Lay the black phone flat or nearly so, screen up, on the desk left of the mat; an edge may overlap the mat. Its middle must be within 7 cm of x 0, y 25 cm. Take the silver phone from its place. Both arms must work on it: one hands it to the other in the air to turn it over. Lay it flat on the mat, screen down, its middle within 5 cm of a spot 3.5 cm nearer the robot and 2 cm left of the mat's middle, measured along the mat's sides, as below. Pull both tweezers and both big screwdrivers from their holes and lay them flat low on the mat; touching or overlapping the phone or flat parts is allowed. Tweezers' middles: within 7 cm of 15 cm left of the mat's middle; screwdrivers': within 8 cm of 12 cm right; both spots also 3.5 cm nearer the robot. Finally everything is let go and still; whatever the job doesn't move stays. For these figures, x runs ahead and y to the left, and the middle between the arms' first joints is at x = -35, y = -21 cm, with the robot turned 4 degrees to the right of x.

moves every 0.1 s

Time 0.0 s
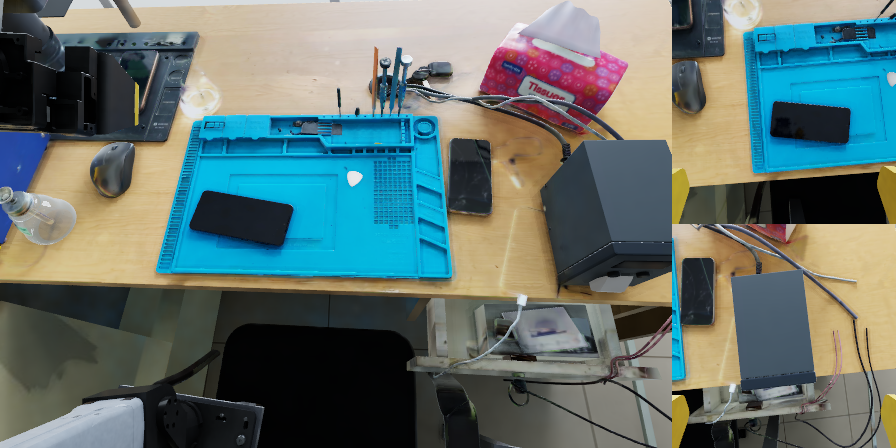C565 R583563292508587548599498485093 L434561312507587548599499486093

R498502503500500500487 L501503500500502500500
R496504506500500500487 L502505500499504501500
R490509515500500500493 L504512501499510502500
R484515523 L506516503499516503500
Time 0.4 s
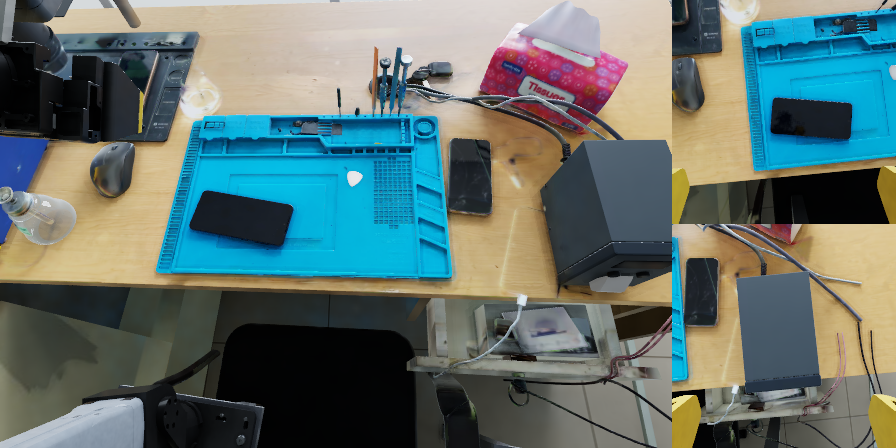C565 R581565294507587548599499487081 L434564311508589545598500483093

R481519530 L509521504498522504500
R483520534500504500500 L511520505500525504500
R484519535501505499500 L512521506500526503500
R484518536501506499500 L513523506499527503500
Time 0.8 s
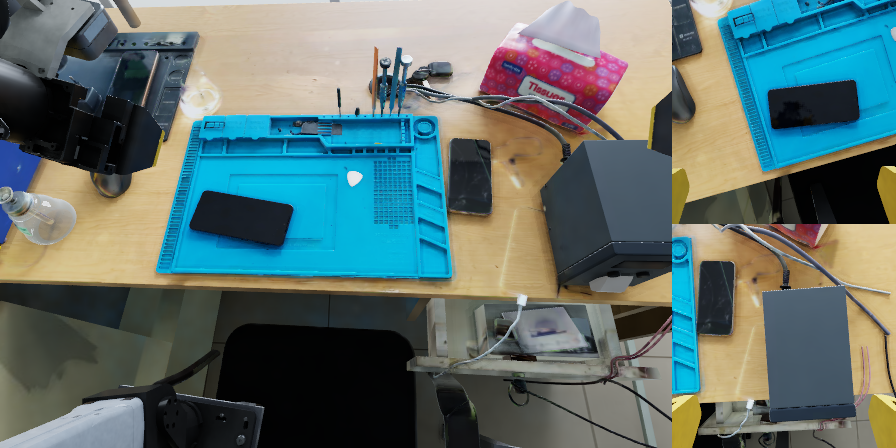C565 R573572303505589546599500489081 L436572311512591539593504463093

R484518535502505499500 L514522507500528503500
R484518536502505499500 L514523507499528503500
R484519535502505499500 L514524507499528502500
R483519535501505499500 L515524507499528502500
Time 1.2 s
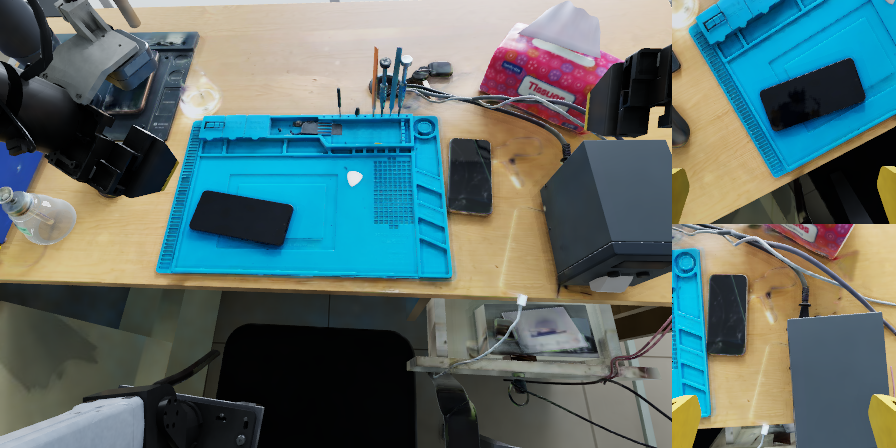C565 R566578313505589546599500489081 L438580312515593533582507443093

R483519535501505499500 L516525506498529502500
R483518536502505499500 L517525505498529502500
R482515537503505499500 L517525504498529502500
R482511538504504499500 L517526503498529502500
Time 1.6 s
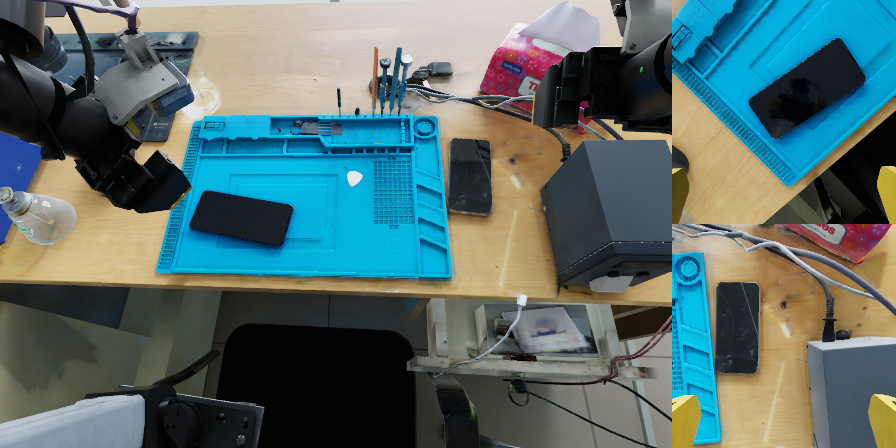C565 R560587322505590542599500488081 L440588312518595525564508424093

R481509539505504499500 L516526503498528502500
R481510538505504499500 L516526503497528502500
R482513536504504499500 L516526503497528502500
R483515535503504499500 L515526502497528502500
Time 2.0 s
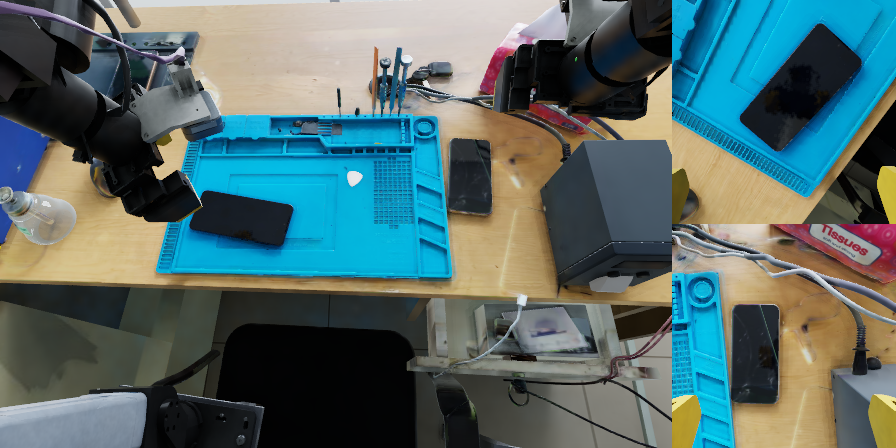C565 R554592331505590543599500487081 L443595313519596518546508412093

R486518532503504499500 L514527501496528502500
R487520529503504499500 L513527500496527502500
R489524525504503499500 L513528500495527503500
R490526524504503499500 L513528498495527503500
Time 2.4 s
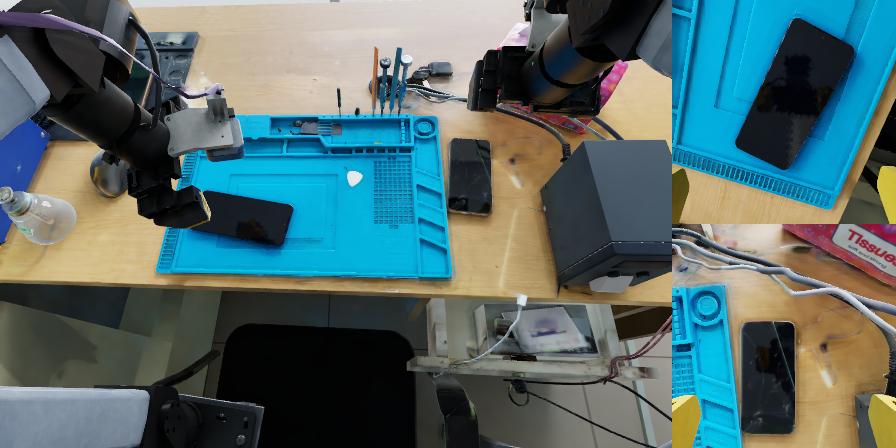C565 R549601339506590543599501486081 L446604314519598509520505402093

R492530520503503499500 L511528498495527504500
R495534515502503498500 L508526497496524504500
R497532510501503498500 L506521497496520504500
R498527509501502498500 L505518496496517504500
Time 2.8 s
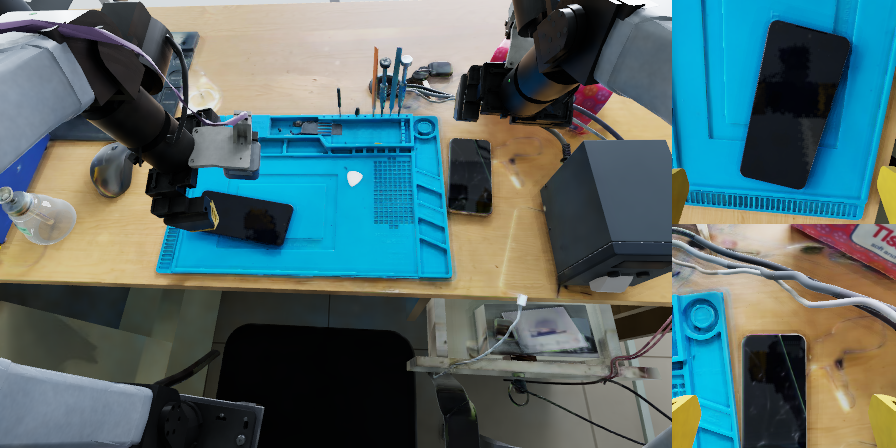C565 R548609342506590544599501485081 L448610315518598504500504400093

R498521509502502498500 L504515496496515503500
R498519508501502498500 L504514495496513503500
R499519505 L503513494496511502500
R499518504 L503512494495510502500
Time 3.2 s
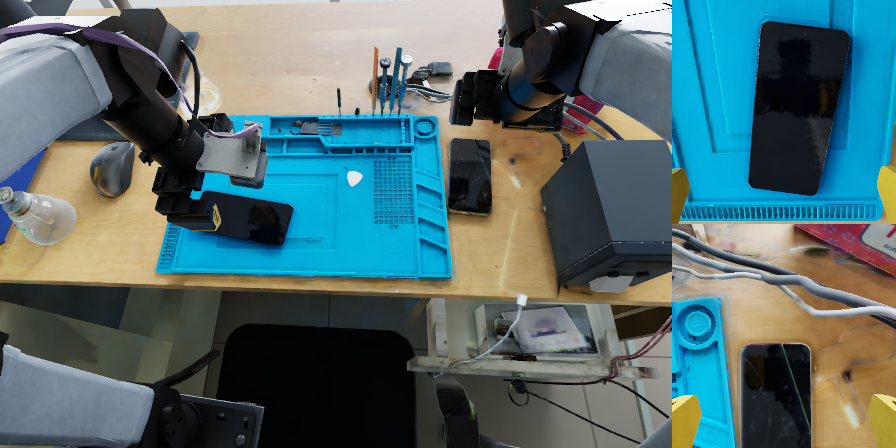C565 R547614344506589545599501485081 L449613316516599502488504401093

R499516502 L503512493495508502500
R499516502 L503511493495508502500
R499516502 L503510493495507502500
R499517502 L503510493495507502500
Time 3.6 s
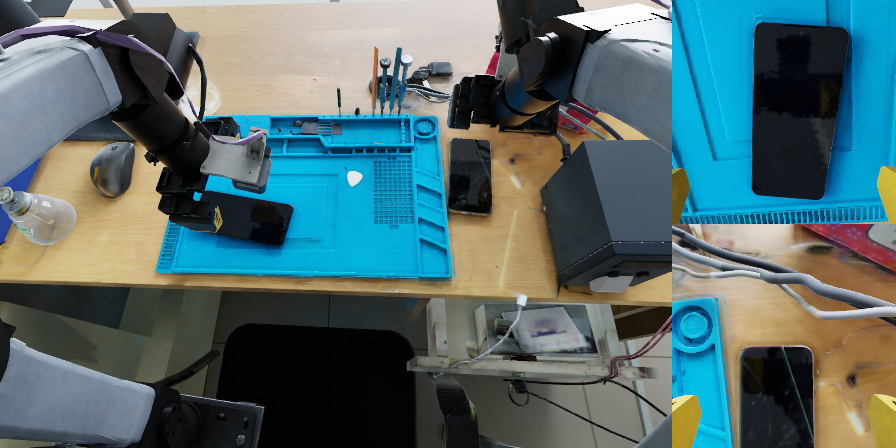C565 R547616345506589545599501485081 L450615316514599501483503402093

R500515501 L502510492495506502500
R500512501 L502508492495505502500
R500509500 L501506492496504501500
R500509500 L501506492495503501500
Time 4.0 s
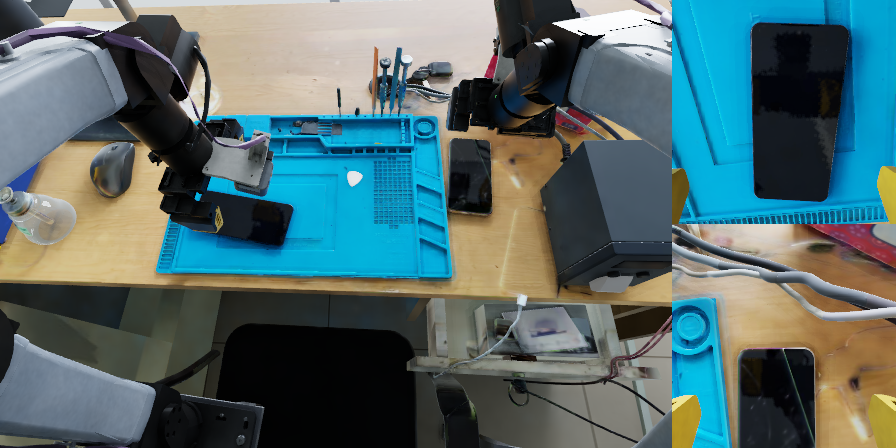C565 R547617345506589545599501485081 L450616316514599500480503402093

R500509500 L501506492495502501500
R500509499 L501506491495502501500
R500508499 L501505492495502501500
R500505499 L500503492496501501500
